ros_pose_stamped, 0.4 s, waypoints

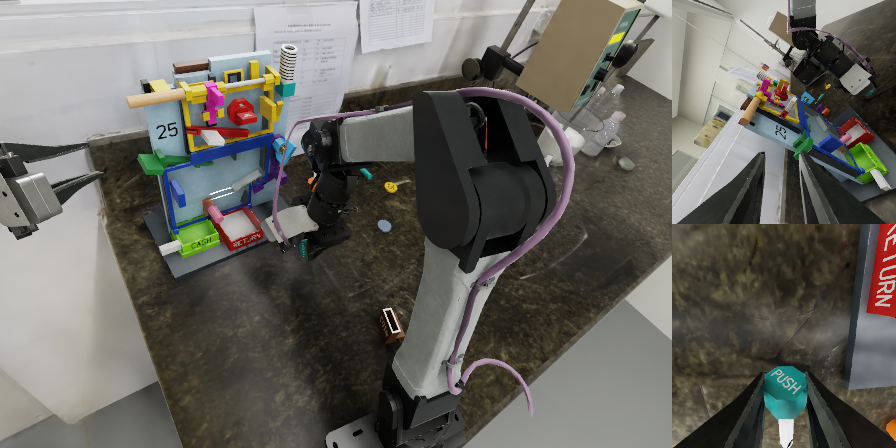R 326 -225 47, 2 14 -99, 99 13 3, 30. L 367 71 267, 32 -95 -2, -53 -16 -83, 28. Camera -34 6 597, 54 -41 -74, -41 -89 20
right_pose: {position: {x: 0.3260, y: -0.2246, z: 0.0473}, orientation: {x: -0.656, y: -0.752, z: -0.058, w: 0.040}}
right_gripper: {position: 0.0296}
left_pose: {position: {x: 0.3667, y: 0.0706, z: 0.2668}, orientation: {x: 0.316, y: -0.641, z: 0.694, w: 0.090}}
left_gripper: {position: 0.0282}

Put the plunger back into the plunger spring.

right_pose: {position: {x: 0.3382, y: -0.2245, z: 0.1125}, orientation: {x: -0.752, y: -0.613, z: -0.242, w: 0.035}}
right_gripper: {position: 0.0000}
left_pose: {position: {x: 0.3664, y: 0.0705, z: 0.2666}, orientation: {x: 0.316, y: -0.641, z: 0.694, w: 0.090}}
left_gripper: {position: 0.0279}
